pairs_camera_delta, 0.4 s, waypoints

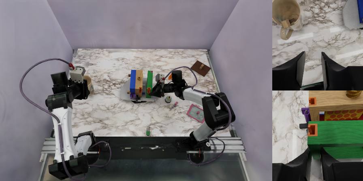R 92 13 964, -96 7 27, 8 -86 51, 16. L -274 5 812, 18 -30 94, 98 13 -15, 31. Camera 951, 1 -50 -87

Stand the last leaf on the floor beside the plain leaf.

R: position x=-1 y=-2 z=-4 rotation rx=+1.0 ry=-1.2 rz=+0.0 grip=-16 | L: position x=-10 y=+4 z=+0 rotation rx=+1.5 ry=-3.8 rz=+2.3 grip=+1
